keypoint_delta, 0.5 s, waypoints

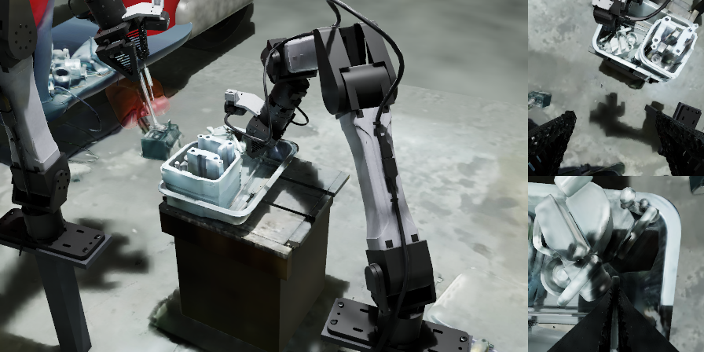R -22 723 1102, -42 90 12, 34 3 94, 7. L -235 535 1113, 37 93 -2, -2 -1 -100, 93. Camera 751, 0 58 82, 100 0 0

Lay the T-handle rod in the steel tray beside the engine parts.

R501509502518507503514506489 L500500500500500496500500505
